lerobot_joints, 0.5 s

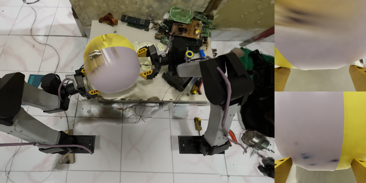R joints 18 132 67 57 -84 -8, 369 -14 120, -22 98 -1, 98 22 0, 94. L joints 11 115 21 70 75 28, 305 206 75, 41 -90 -11, -91 -40 -9, 94. Camera 91 -4 644, 27 0 -96, 0 -100 0
{"right_j1.pos": 18.0, "right_j2.pos": 131.8, "right_j3.pos": 66.7, "right_j4.pos": 57.0, "right_j5.pos": -84.4, "right_j6.pos": -8.1, "right_grip.pos": 100, "left_j1.pos": 10.8, "left_j2.pos": 114.7, "left_j3.pos": 20.6, "left_j4.pos": 70.0, "left_j5.pos": 75.1, "left_j6.pos": 28.3, "left_grip.pos": 100}

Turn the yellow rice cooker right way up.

{"right_j1.pos": 22.3, "right_j2.pos": 127.7, "right_j3.pos": 61.2, "right_j4.pos": 61.9, "right_j5.pos": -84.3, "right_j6.pos": -7.2, "right_grip.pos": 100, "left_j1.pos": 9.8, "left_j2.pos": 104.3, "left_j3.pos": 14.6, "left_j4.pos": 63.9, "left_j5.pos": 81.6, "left_j6.pos": 35.1, "left_grip.pos": 100}
